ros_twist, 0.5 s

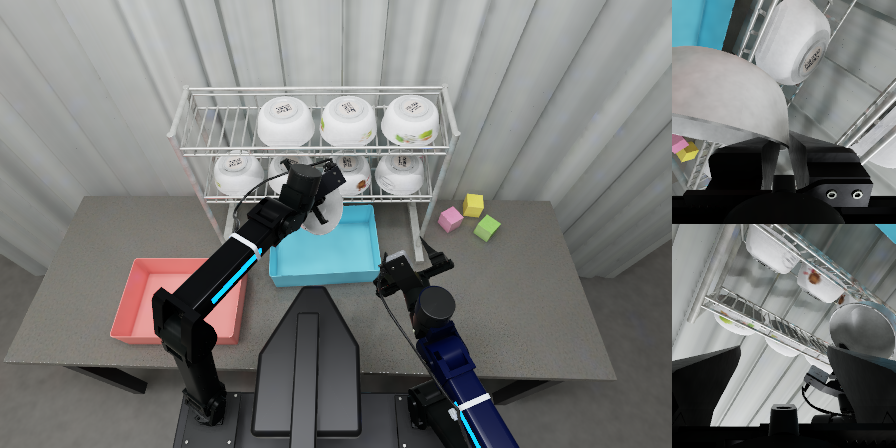R 291 -190 410, 98 14 -10, -18 84 -51, 84. L 476 24 414, 84 -12 -53, 51 49 70, 7. Camera -119 -47 1142, 55 1 -84, 1 -100 -1

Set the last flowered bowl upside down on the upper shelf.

right_twist: {linear: {x: -0.034, y: -0.050, z: -0.078}, angular: {x: 0.34, y: 0.02, z: -0.14}}
right_gripper: {position: 0.084}
left_twist: {linear: {x: 0.000, y: 0.000, z: 0.000}, angular: {x: 1.73, y: -0.18, z: -1.05}}
left_gripper: {position: 0.000}
